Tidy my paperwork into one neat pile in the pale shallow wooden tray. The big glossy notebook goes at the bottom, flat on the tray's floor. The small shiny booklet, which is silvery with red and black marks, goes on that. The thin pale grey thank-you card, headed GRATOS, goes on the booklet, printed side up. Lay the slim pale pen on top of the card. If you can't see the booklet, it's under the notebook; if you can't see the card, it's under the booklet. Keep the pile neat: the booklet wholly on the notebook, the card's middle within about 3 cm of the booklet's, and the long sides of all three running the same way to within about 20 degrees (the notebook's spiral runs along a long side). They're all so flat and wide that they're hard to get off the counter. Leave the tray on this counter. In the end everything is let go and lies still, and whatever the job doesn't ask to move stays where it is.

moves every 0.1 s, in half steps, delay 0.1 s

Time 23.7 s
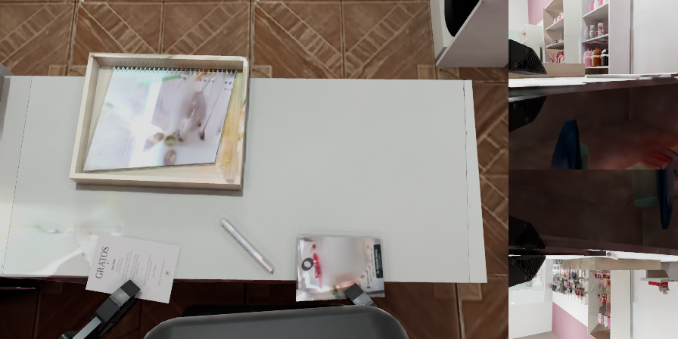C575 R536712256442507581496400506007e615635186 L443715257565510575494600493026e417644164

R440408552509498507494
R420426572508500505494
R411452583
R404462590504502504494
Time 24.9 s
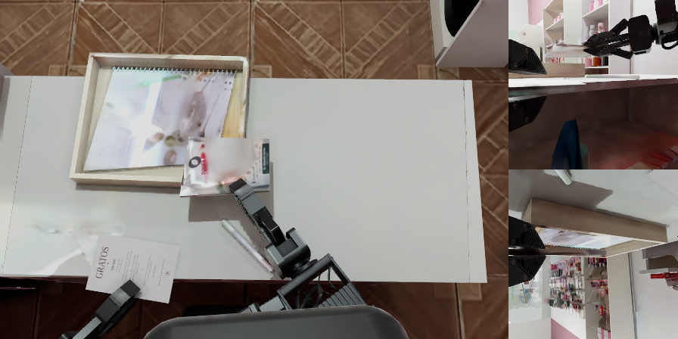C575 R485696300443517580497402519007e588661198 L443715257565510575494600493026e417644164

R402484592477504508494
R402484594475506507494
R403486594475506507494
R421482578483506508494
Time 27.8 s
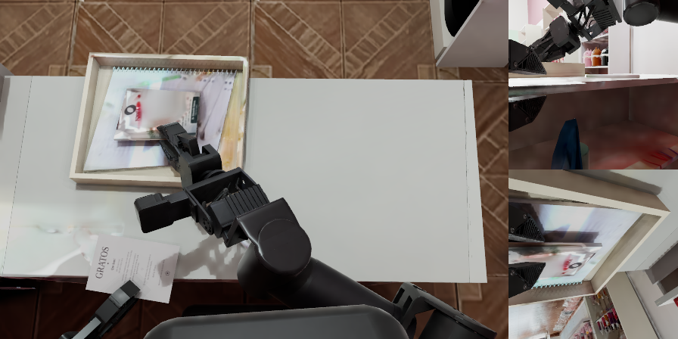C575 R454708324445554564502424565025e557668231 L443716257565510575494600493026e416643164

R496496479472498497500
R505452472486494497500 L500500500500500500474
R519406476503492494500e540488538 L500498500500500500474
R531426459520472480500e579478551 L500498500500500500482
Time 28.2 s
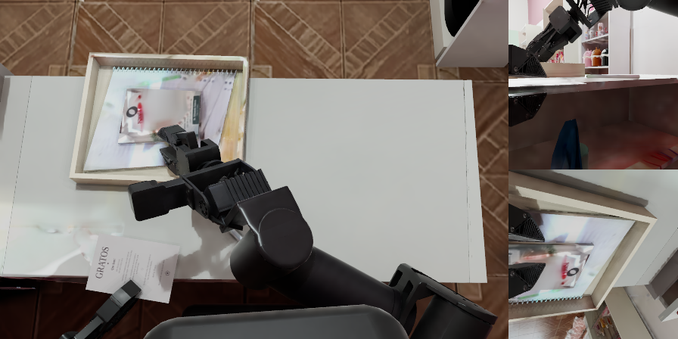C575 R455702319446565554497435576026e559666237 L443715257565509575494600493010e415643164

R540464444532452465500
R553496437537446458500 L499470506502500498500
R551498437536446460500 L501438512504500496500e484472484
R551502437537446458500 L505412545509500495500e481474490
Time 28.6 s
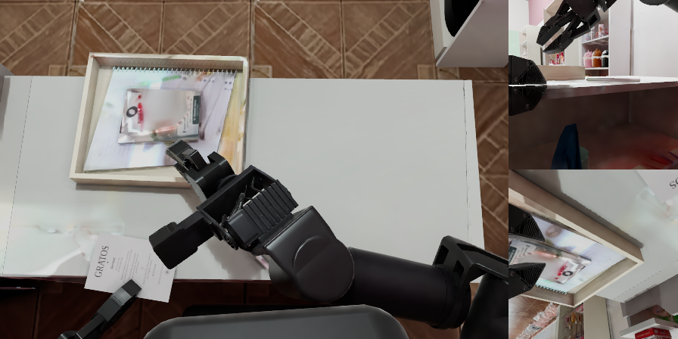C575 R463695308444566551460425553026e577660245 L443712258565508576495600493001e415642164

R553500439537446458500 L513408570507500495500
R553500439537446458500 L517426604504498498500
R553500439537446458500 L517450622502498502500
R553500439537446458500 L520460635498498502500
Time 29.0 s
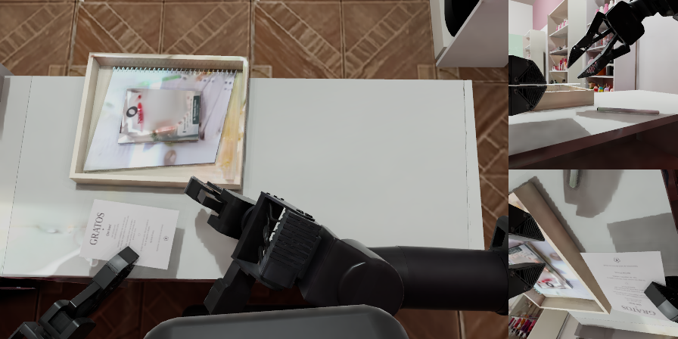C575 R473695295445569547426434511026e593650251 L446699273564508577496600493001e413642165

R553500441537446458500 L521464639494496501500
R552500443537446458500 L523470639486496501500
R550500443537446458500 L523476639478494498500e481546582
R545512451537446458500 L521482639472494499500e480542590
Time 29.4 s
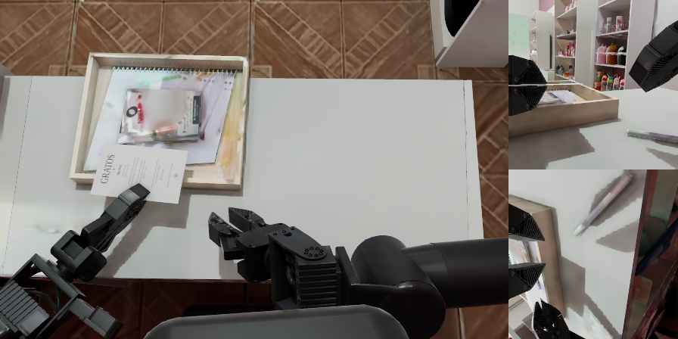C575 R483695282449573545415462464026e601639256 L449696300560518578495598481001e412652178

R539526456537446458500 L526492633464494498500
R523544476530458467500e488496515 L522486613472494497500
R505552492520470478500e479510510 L521482589482496498500
R500536498509486489500 L511486549492498499500
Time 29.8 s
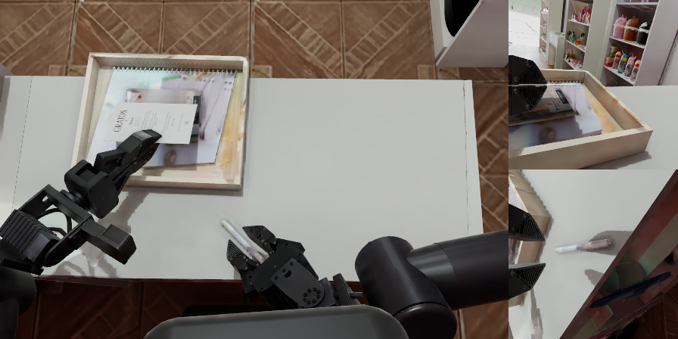C575 R489701275453575546427496432026e601635261 L453697322557537574497590457001e411659193

R500514498502496496500 L506484521
L502494504
L502496502
L502494502
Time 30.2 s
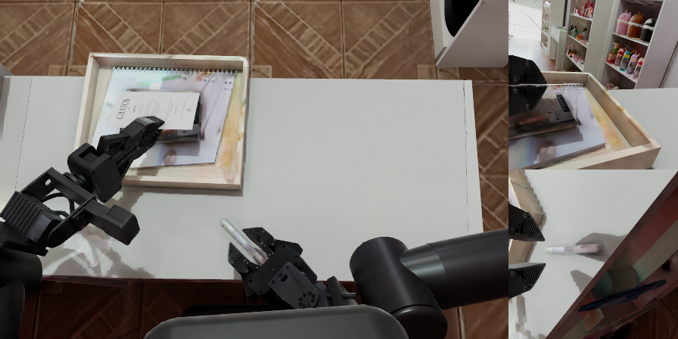C575 R489704274453576546430499429026e600636261 L453696326556538573497589455001e411661198

L502494502
R500502500500500500505 L500496502
R500502500500500500505 L500496502
hold
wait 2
